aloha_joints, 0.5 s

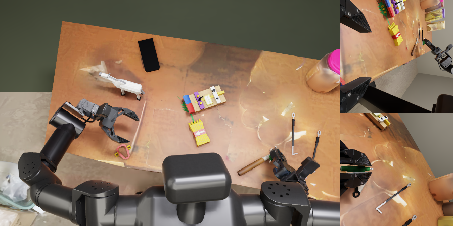R joints -49 -99 133 -130 -97 -55 -13, 248 -425 93, 76 -4 -65, -40 -82 -41, 14. L joints -30 58 -49 -80 30 -22 -82, 331 192 129, -30 -81 -50, -94 35 0, 99. Camera 13 58 1315, 32 -1 -95, -1 -100 1
[-0.520, 1.010, -0.858, -1.388, 0.530, -0.388, -1.432, 0.96, -0.854, -1.722, 2.327, -2.266, -1.687, -0.962, -0.226, 0.13]

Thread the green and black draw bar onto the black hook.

[-0.520, 1.010, -0.858, -1.388, 0.530, -0.388, -1.432, 0.97, -0.886, -1.718, 2.283, -2.260, -1.764, -0.881, -0.112, 0.00]
